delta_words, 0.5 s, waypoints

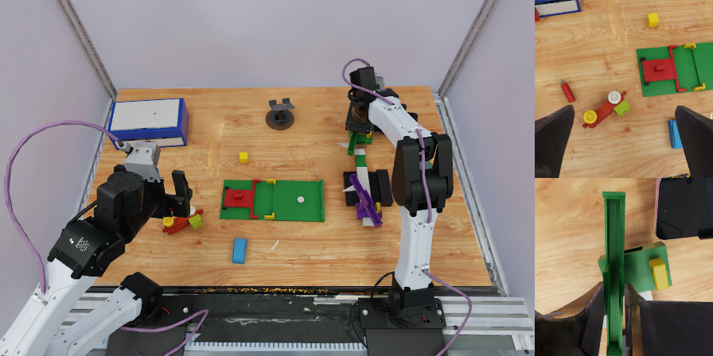R 245 870 704, 12 83 54, 96 3 -27, 16. L -231 700 405, 19 46 87, 98 -7 -17, 90. Camera 958, -2 85 52, 100 2 0

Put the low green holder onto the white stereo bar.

R right 2 down 13 tipaway 2 cw 1 close 16 L right 0 tipaway 0
